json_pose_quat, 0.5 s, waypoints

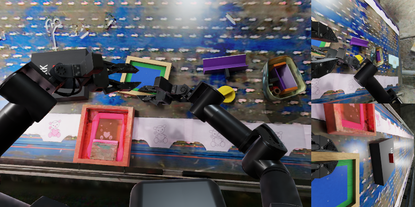R 486 158 48, 16 85 -50, 98 -19 1, 20. L 451 133 319, 26 -75 -61, -97 -21 -15, 38. Camera 153 -3 1015, 28 9 -95, 4 -100 -8
{"right": {"position": [0.486, 0.158, 0.048], "rotation": [0.315, -0.667, -0.555, -0.385], "gripper": 0.020}, "left": {"position": [0.451, 0.133, 0.319], "rotation": [0.221, 0.678, -0.588, 0.382], "gripper": 0.038}}

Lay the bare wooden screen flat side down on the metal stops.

{"right": {"position": [0.485, 0.159, 0.046], "rotation": [0.319, -0.666, -0.556, -0.380], "gripper": 0.036}, "left": {"position": [0.452, 0.134, 0.319], "rotation": [0.221, 0.678, -0.589, 0.381], "gripper": 0.039}}
